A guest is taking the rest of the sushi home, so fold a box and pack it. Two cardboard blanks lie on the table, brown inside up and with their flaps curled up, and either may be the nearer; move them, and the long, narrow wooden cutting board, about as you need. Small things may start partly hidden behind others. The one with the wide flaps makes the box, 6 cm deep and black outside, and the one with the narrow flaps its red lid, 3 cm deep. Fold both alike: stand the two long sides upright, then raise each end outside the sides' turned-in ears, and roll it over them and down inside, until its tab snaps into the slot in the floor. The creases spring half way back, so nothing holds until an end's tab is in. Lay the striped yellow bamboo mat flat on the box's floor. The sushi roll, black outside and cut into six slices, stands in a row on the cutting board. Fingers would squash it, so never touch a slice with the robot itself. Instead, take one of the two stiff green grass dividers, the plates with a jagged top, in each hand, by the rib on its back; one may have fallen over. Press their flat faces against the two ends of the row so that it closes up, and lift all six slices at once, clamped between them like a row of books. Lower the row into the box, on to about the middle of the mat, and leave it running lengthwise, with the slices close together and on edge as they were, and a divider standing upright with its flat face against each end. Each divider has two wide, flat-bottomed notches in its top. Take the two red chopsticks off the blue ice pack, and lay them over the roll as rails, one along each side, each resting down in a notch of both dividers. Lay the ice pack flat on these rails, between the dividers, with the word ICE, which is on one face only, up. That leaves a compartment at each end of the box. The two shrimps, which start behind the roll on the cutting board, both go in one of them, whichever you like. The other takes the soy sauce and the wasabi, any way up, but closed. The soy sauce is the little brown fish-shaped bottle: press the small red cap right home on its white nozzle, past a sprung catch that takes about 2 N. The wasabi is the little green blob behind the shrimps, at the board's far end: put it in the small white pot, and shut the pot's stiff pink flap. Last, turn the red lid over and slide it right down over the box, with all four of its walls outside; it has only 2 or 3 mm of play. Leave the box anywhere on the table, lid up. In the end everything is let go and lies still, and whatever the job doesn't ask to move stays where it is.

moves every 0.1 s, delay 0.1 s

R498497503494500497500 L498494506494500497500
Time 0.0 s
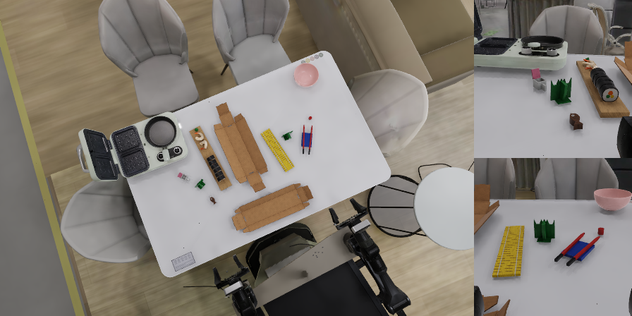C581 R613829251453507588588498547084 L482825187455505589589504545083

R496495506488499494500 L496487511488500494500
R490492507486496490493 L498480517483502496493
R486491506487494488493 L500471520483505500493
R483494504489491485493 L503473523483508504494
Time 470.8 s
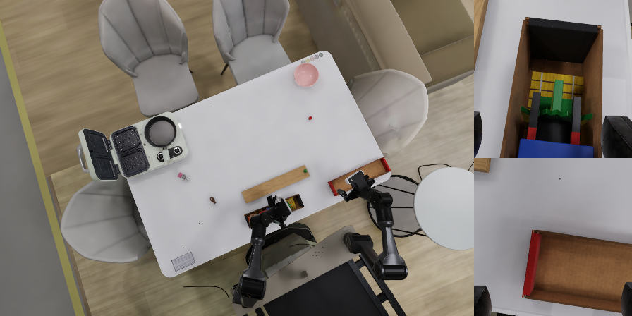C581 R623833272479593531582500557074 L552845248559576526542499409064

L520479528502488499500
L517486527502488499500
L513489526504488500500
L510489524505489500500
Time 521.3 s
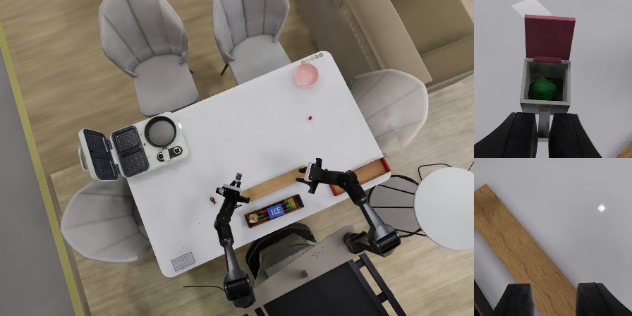C581 R562817282433572514524503597019 L496831274531556577594497465005

R461493506503486506492 L528495499502516497496
R460493506504485506492 L530495499503517497496
R462492505504486506495 L529495499503516497496
R463490504504486506490 L528495498502516497496
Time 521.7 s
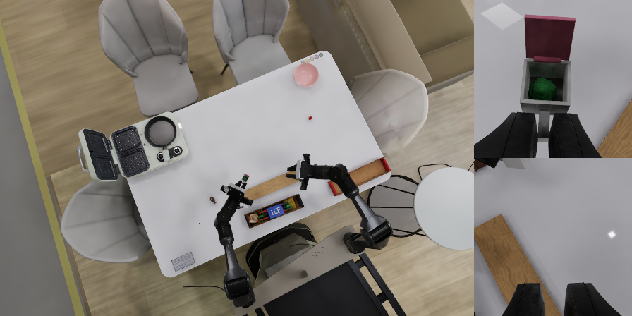C581 R551814284427568508512502599010 L503830274542555573587498452005

R467490503503487505491 L527495499502514497496
R471490502503489505500 L524495499502513497496
R476491500502490505500 L521496498501511497496
R483492499502493504500 L517497499501509496496
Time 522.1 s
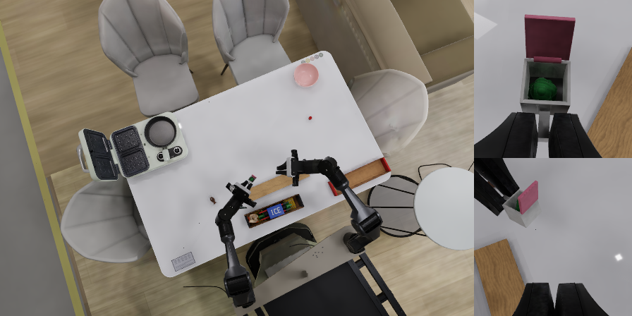C581 R538812287423563499497498600000 L510828273553553566578500438005

R490493498501495503500 L517497499501509496496
R496494497501497502500 L518497499501509496496
R498493497 L518497499501509496496
R499493497 L517497498500508496496
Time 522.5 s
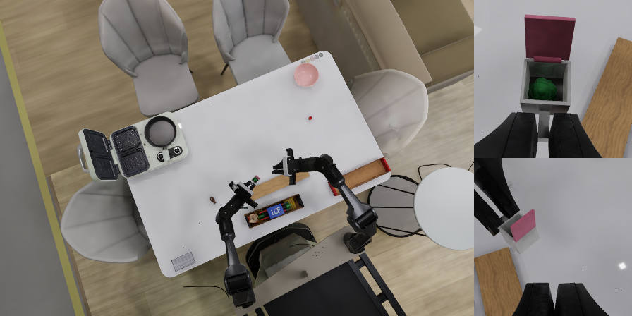C581 R535812287422562496493498600000 L513828273557553563573501432005

R499493497 L517497498500508496496
R499494497 L517496498500508496496
R499494497 L517496499501508496496
R499494497 L513497499501505496496
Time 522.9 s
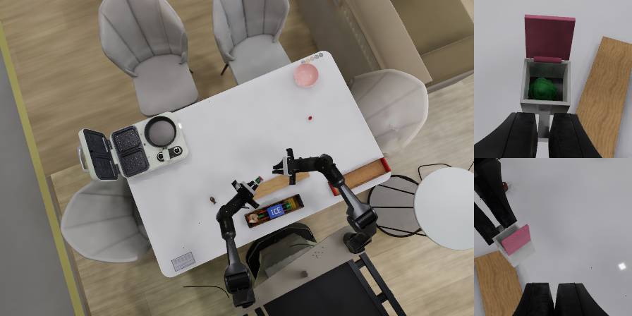C581 R535812287422562496493498600000 L517827272562553558567502426005

R499494497 L510497499500503495496
R500495498 L508498500500502495496
R500496499 L508498500499502495496
R500496499 L507498500499502495496
